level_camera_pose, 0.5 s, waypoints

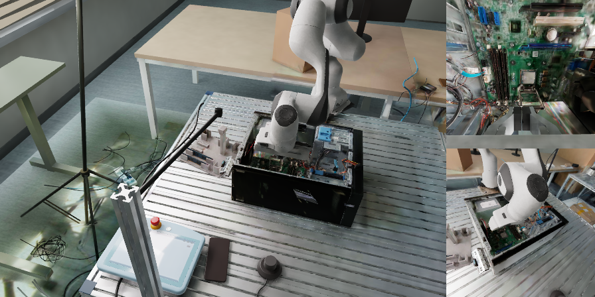R 220 868 973, 9 93 36, -96 -1 28, 1. Camera 988, 0 65 76, 100 0 0
R555717493509593536404499528001

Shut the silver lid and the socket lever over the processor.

R559719507507595530404498529000
